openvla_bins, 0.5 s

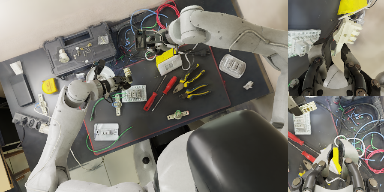R 22 -194 918, -54 11 83, -6 -99 9, 9. L -66 -69 999, 75 -26 61, 47 -45 -76, 13. Camera 1110, 0 -6 -100

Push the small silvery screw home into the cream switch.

140 102 128 135 123 145 20 130 123 139 121 77 143 0
